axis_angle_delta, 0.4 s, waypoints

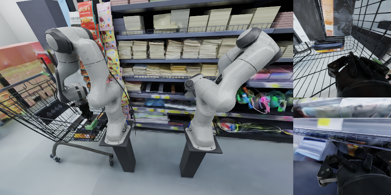R 520 -378 38, 70 -34 -62, 23 94 -26, 85. L 57 594 -1, -33 -22 -92, -14 -95 28, 1. Camera -526 -7 689, 80 11 -58, 10 -99 -6

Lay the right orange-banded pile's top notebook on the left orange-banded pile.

right position: 0.8 -0.3 0.9; rotation: -0.91 0.01 0.41 11.9; gripper: 8.5
left position: 0.0 0.0 0.0; gripper: 0.1
